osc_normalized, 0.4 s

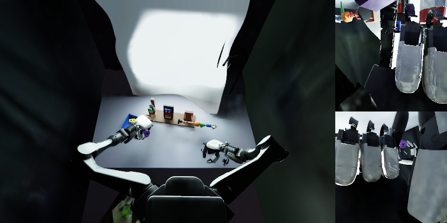R 234 -177 74, -56 73 -40, -83 -52 20, 20, tips 43 100 72, 45 52 77, 22 79 11, 36 77 -2, 48 76 -19. L 375 219 113, -18 -32 -93, 88 -48 0, 44, tips 15 -108 83, 20 -37 84, 16 -73 18, 32 -72 8, 49 -71 -4. Camera -127 50 1248, 51 3 -86, 6 -100 0

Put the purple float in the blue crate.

[0.000, 0.000, 0.000, 0.000, 0.000, 0.000, 0.44, 0.000, 0.000, 0.000, 0.000, 0.000, 0.000, 0.000, 0.000, 0.000, 0.000, 0.000, 0.000, 0.000, 0.000, 0.000, 0.163, 0.224, 0.000, -0.187, 0.052, 0.397, 0.43, 0.000, 0.000, 0.000, 0.000, 0.000, 0.000, 0.000, 0.000, 0.000, 0.000, 0.000, 0.000, 0.000, 0.000, 0.000]
